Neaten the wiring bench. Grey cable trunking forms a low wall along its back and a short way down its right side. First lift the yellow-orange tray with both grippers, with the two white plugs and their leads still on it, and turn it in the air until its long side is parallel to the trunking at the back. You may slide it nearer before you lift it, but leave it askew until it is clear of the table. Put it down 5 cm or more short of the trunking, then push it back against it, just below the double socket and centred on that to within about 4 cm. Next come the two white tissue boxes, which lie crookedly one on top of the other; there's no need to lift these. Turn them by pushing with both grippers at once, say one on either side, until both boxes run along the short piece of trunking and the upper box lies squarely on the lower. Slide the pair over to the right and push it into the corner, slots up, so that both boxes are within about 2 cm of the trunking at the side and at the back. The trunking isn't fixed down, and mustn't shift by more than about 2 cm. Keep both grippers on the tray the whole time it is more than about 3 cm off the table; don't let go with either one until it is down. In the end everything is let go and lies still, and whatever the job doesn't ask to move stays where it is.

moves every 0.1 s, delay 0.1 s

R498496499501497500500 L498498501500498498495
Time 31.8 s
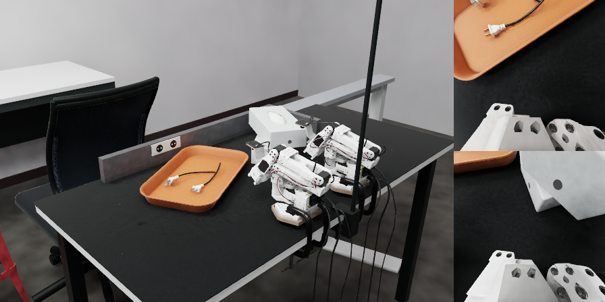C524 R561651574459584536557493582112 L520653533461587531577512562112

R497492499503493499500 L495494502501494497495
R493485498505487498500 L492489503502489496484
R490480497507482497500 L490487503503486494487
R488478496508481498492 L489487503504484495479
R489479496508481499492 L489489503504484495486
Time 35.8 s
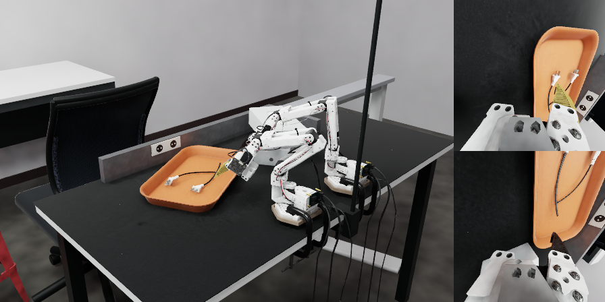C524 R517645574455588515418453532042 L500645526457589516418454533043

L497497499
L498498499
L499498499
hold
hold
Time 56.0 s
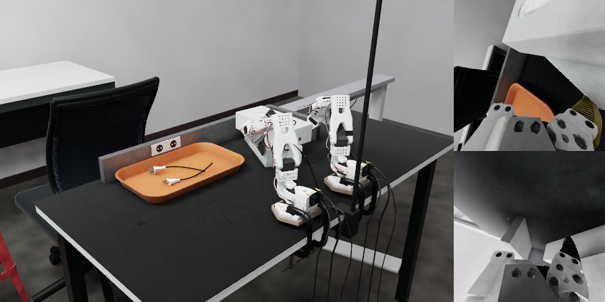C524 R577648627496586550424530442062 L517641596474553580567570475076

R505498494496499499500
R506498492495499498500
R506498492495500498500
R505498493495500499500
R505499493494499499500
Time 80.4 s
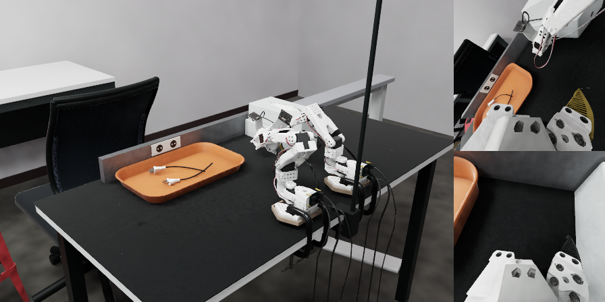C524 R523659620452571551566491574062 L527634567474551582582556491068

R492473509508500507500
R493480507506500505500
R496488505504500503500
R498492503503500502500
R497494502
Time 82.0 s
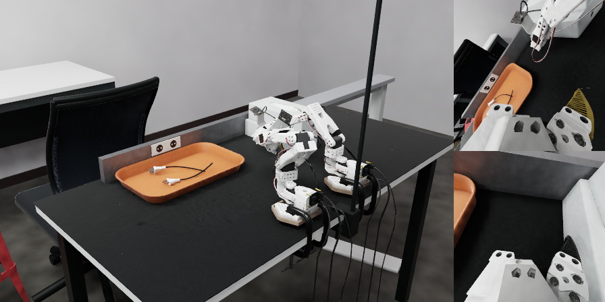C524 R525655625452566557570490570062 L527634567474551582582556491068

R509503507499504500500
R508503506499504500500
R511503510499505500500
R512503511499505499500
R512503509498505499500
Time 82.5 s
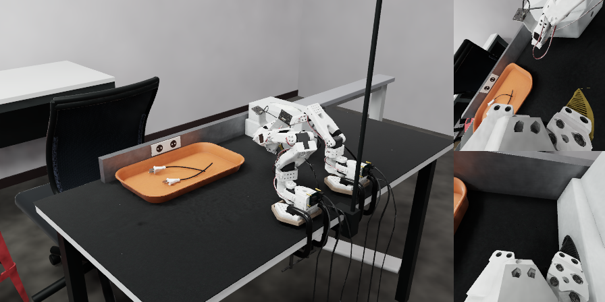C524 R525655627452566558571490570061 L527634567474551582582556491068

R514502510499506500500
R516502512499506500500
R517502514499507500500
R518502515499508500500
R519502515499508500500
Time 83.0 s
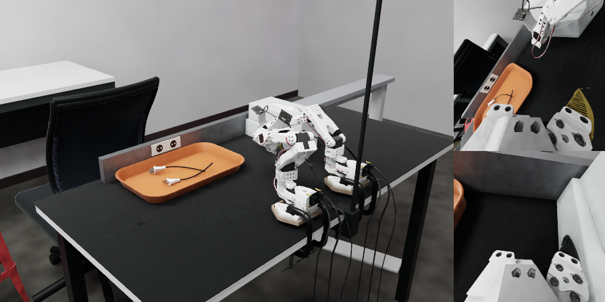C524 R526655628453566558572490569060 L527634567474551582582556491068

R518503512499507500500
R516503510499506500500
R515503509499505499500
R515503509499506499500
R515502509499506500500
R515502509499506500500
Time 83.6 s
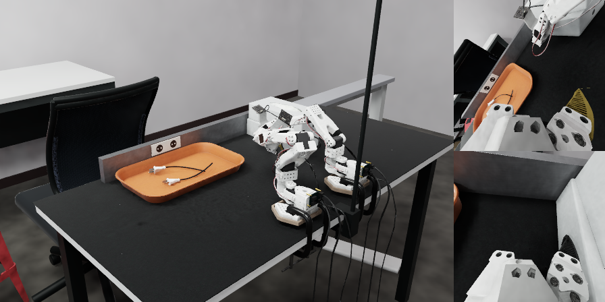C524 R527655629454566559573490567060 L527634567474551582582556491068

R512502507499504500500
R508502505
R507502504
R507501503
R506501502
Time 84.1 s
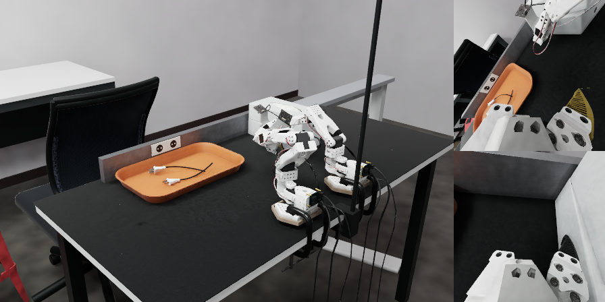C524 R528655630455566560574490567059 L527634567474551582582556491068

R504500503
R503500503
R503501501
hold
hold
R498499499
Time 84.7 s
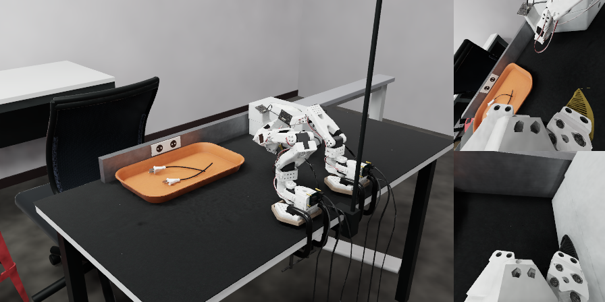C524 R530655631456567560575490565059 L527634567474551582582556491068

R498498500
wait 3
R492500494500497500500
R485499489500494500500
R478494480500491500500
R470490471499488500500
R468491472500487500500
R473481468500488500500
R480470464499488499500
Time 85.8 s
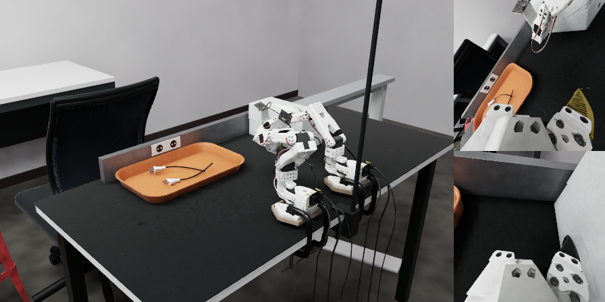C524 R528648626453567558572490569061 L527634567474551582582556491068

R484462466500489500500
R488463467499490500500
R486480474499491499500
R483496481500492500500
R483503483499492499500
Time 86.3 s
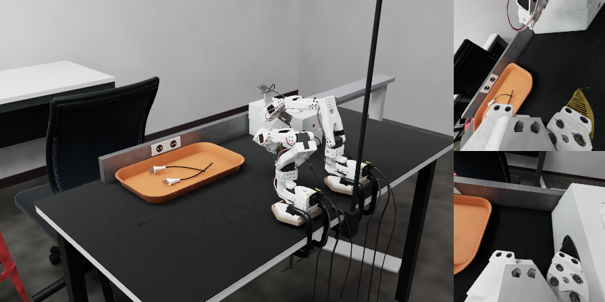C524 R529635621451566558571490570061 L527634567474551582582556491068

R482502483499492499500
R482501484500492500500
R482500484500492500500
R487501488499495500500
R493501493500497500500
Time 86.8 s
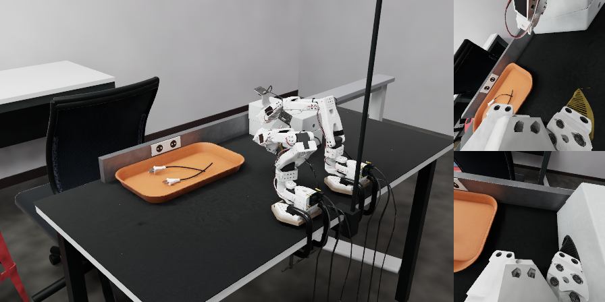C524 R526635618449566555567490574061 L527634567474551582582556491068

R496500496
R498501498
R498500498
hold
hold
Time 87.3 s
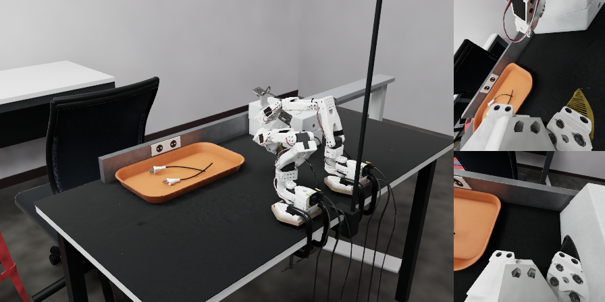C524 R525636617448566554566490575061 L527634567474551582582556491068

hold
hold
hold
hold
hold
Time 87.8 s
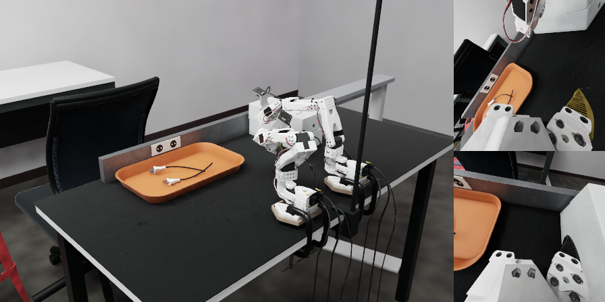C524 R525636617448566554566490575061 L527634567474551582582556491068

hold
hold
hold
hold
hold
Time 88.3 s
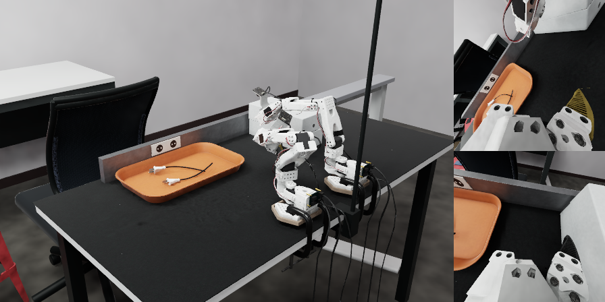C524 R525636617448566554566490575061 L527634567474551582582556491068

hold
hold
hold
hold
hold
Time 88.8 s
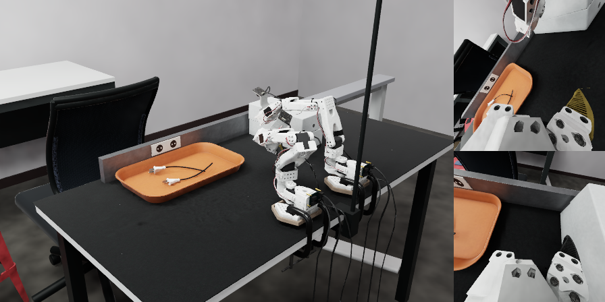C524 R525636617448566554566490575061 L527634567474551582582556491068

done
